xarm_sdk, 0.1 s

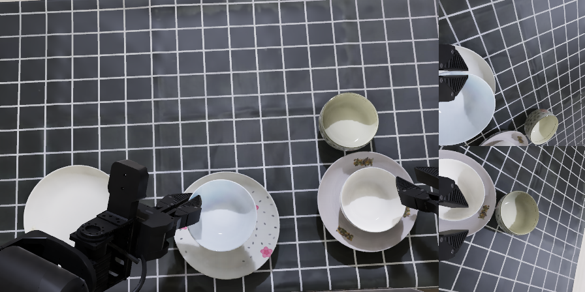R 253 -323 120, 42 29 -86, 40 -91 -11, 33. L 234 52 111, 32 -47 -82, -42 -85 32, 6. Camera 150 9 1040, 19 -1 -98, -5 -100 0
right.set_servo_cartesian([252.9, -323.3, 120.2, -172.6, -29.9, 20.1])
right.set_gripper_position(264)
left.set_servo_cartesian([234.3, 51.8, 111.1, 158.8, -28.1, -16.2])
left.set_gripper_position(44)

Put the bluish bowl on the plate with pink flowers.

right.set_servo_cartesian([253.0, -323.3, 120.2, -172.6, -29.9, 20.1])
right.set_gripper_position(270)
left.set_servo_cartesian([228.3, 48.5, 106.3, 158.8, -28.1, -16.6])
left.set_gripper_position(0)
